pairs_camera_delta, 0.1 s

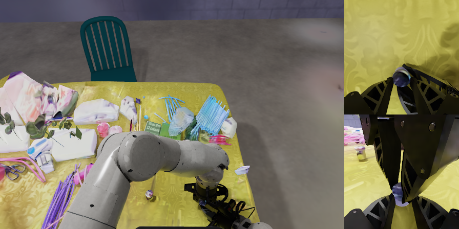R 119 344 939, -65 -21 73, 71 -51 48, 22. L 114 328 919, 1 71 70, 99 7 -9, 25. Camera 918, -3 -70 -71

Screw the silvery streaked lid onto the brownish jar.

R: position x=+0 y=+1 z=+0 rotation rx=-0.3 ry=-0.1 rz=-0.1 grip=-22 | L: position x=+2 y=-4 z=+0 rotation rx=-0.1 ry=-6.3 rz=-6.9 grip=+9
